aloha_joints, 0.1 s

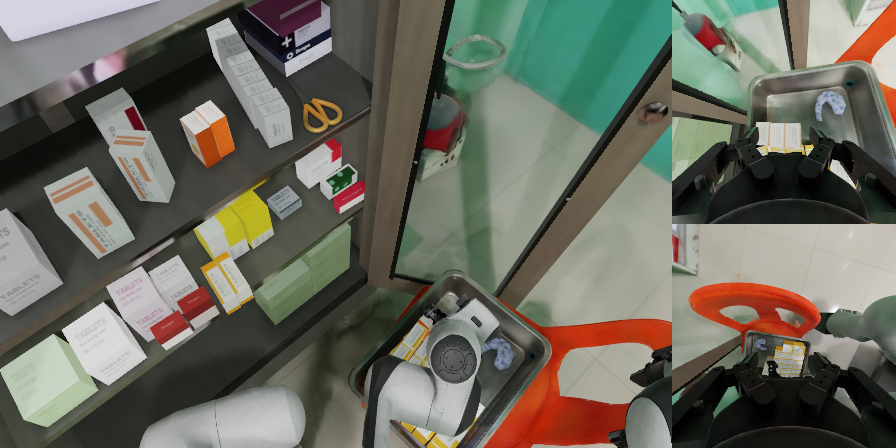R joints 43 -46 -27 -126 -18 84 67, 335 -230 469, -1 1 -100, -100 1 1, 85. L joints 51 -53 -98 -149 -81 153 -13, 434 11 133, 48 6 -88, -21 -96 -18, 79. Camera 19 31 1164, 41 28 -87, 57 -82 0
[0.893, -0.933, -1.703, -2.597, -1.411, 2.669, -0.219, 0.93, 0.750, -0.803, -0.465, -2.207, -0.321, 1.466, 1.170, 1.00]

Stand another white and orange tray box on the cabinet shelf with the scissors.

[0.901, -0.929, -1.705, -2.585, -1.412, 2.671, -0.210, 0.93, 0.750, -0.803, -0.465, -2.207, -0.321, 1.466, 1.170, 1.00]
